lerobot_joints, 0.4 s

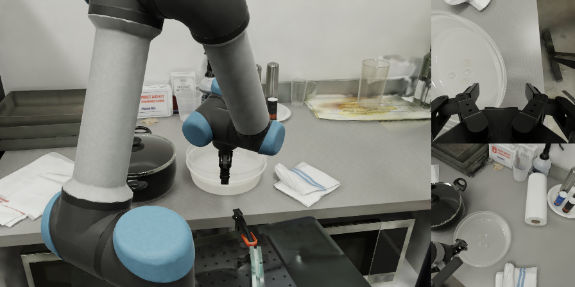R joints -213 -68 126 -160 -84 63, 518 -145 103, 22 -1 -98, -97 10 -22, 75. Camera -483 -68 734, 88 -4 -47, -5 -100 0
{"j1.pos": -213.0, "j2.pos": -67.5, "j3.pos": 125.9, "j4.pos": -159.6, "j5.pos": -83.9, "j6.pos": 63.4, "grip.pos": 88}

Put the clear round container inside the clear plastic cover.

{"j1.pos": -213.4, "j2.pos": -72.7, "j3.pos": 125.5, "j4.pos": -153.9, "j5.pos": -83.8, "j6.pos": 62.9, "grip.pos": 100}
